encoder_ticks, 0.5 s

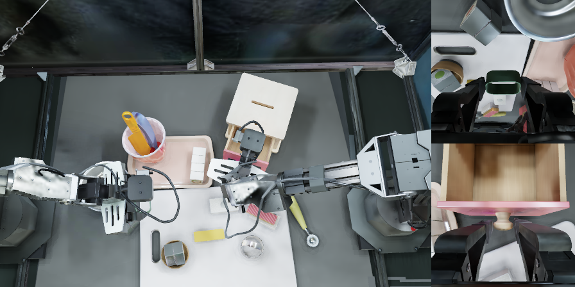R joints -2 17 17 -32 68 125, 110 -104 59, 49 -15 -86, -33 -94 -2, 24. L joints 3 -14 49 5 25 -7, 21 139 94, 4 -49 -87, 100 8 0, 46. Camera -170 -17 995, 35 -2 -94, -3 -100 1
2029,2240,2245,1686,2817,3469,24,2076,1892,2610,2107,2329,1972,46

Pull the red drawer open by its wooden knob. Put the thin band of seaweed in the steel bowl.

2068,2264,2230,1705,2833,3485,34,2083,1888,2606,2092,2326,1990,31
